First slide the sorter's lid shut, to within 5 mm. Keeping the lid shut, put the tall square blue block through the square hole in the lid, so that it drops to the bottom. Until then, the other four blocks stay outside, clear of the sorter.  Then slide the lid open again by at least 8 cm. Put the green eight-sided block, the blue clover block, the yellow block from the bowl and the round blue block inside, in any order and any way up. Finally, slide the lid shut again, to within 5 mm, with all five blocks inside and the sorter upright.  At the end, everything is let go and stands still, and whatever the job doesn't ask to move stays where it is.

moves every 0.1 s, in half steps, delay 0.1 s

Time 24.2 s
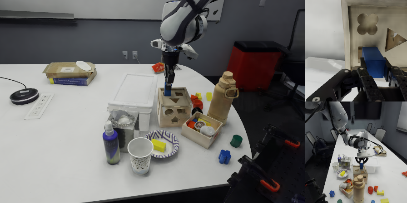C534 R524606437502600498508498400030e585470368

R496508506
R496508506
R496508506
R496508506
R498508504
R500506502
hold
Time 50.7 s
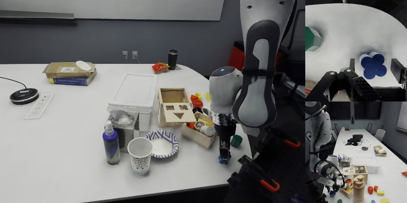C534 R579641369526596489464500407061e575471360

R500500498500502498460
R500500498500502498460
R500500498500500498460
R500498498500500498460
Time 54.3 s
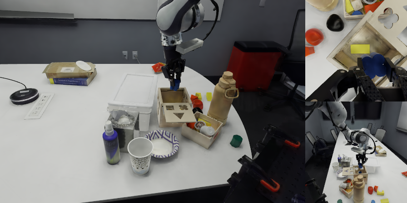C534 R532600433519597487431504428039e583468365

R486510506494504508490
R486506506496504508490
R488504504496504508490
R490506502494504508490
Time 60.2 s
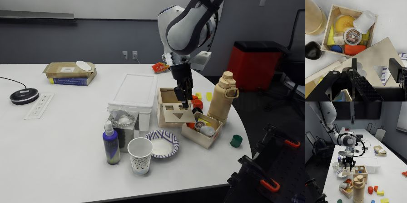C534 R545604400533593488460502408055e586457355

R677486421494436498500
R674516449496438498500
R668544467496440498500
R646582483496444498500
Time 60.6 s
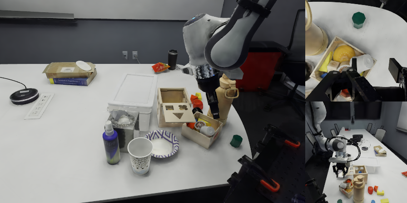C534 R570606389540592498491502400055e593449348

R624610493494450498500
R590620503496460498500
R566624509496470498500
R538602512498480496500
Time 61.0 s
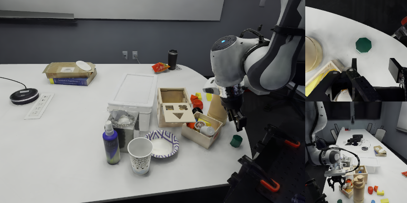C534 R590619387540592507515500401055e592453354

R518580518500486496500
R500550524502490498500
R492528526502494500500
R490514524
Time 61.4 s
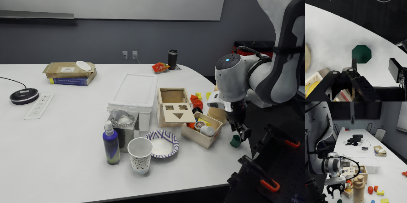C534 R595630386541591508522498402055e584462360

R492508522
R494506518
R494506516
R496506514
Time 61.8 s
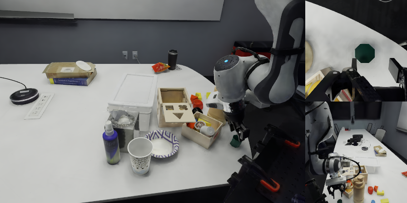C534 R594631388540591508523499403055e583463360

R496506508
R498504504
hold
hold
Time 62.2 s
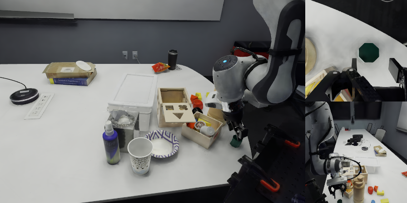C534 R594631389540591509523500403055e583464361

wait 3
R506508506
R512518512
R522538514
R530556514
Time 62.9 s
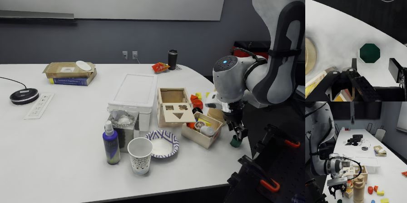C534 R594632390540591509524499403055e582465362

R530558508
R524554500
R514536500
R504520502
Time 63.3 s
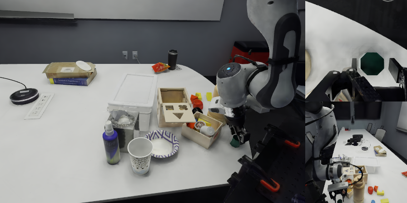C534 R599639390540591508523498403055e580472365

R498508504
R496502504
R496498504
hold
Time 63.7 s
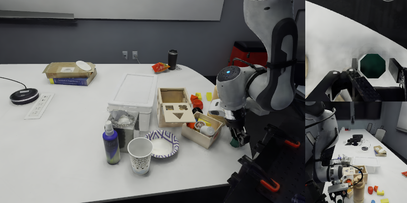C534 R599641391540591508523499403055e578474366

hold
hold
hold
hold
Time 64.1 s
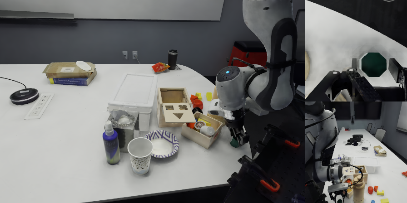C534 R599641391540591509523499403055e577474365

R502500498500500500460
R502500498500500500460
R500500498500500500460
R500500498500500500460
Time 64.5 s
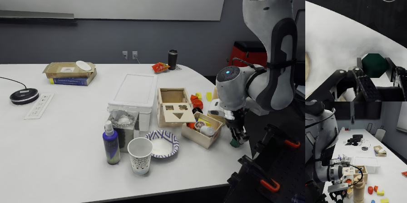C534 R599641391540591509523500403040e577474365

R500500498500500500462
R500500498500500500462
R500500498500498500462
hold
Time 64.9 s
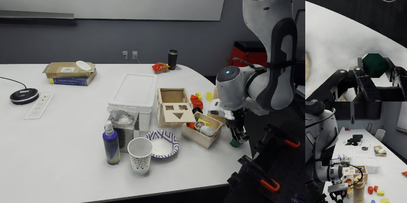C534 R599641391540591509523500403039e577474365

R496488490
R494478484
R488460482
R482444484
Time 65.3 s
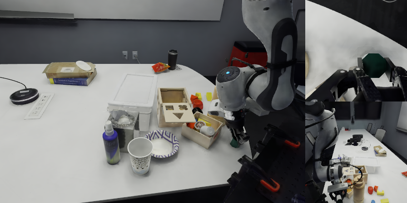C534 R599640390540591510524500403039e577473364

R474420496500498500490
R470400504500496498490
R462374506500490498490
R458354502498486498490
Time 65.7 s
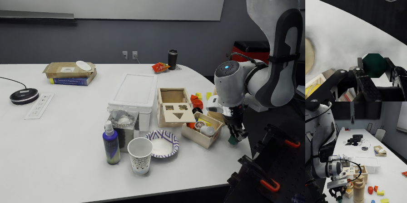C534 R594634390539591512526501404039e580467361

R442348502498482498490
R432348501496478498490
R404366511496472496490
R382386519496468496490
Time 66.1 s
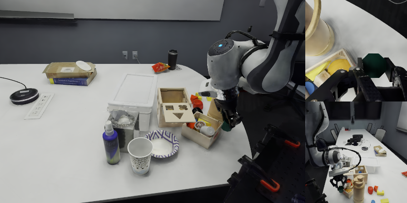C534 R582617393537591516536502407039e589454352

R366412535496464496490
R356432551496462494490
R355446571496462494490
R357456585494462492490
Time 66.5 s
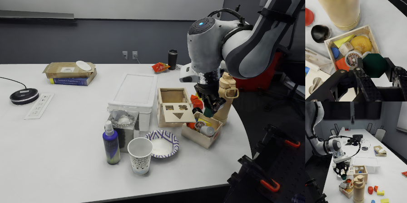C534 R561604398533591524552504415039e591449346

R363464601494464492490
R367472611494466492490
R381484613492472492490
R393492609492476492490
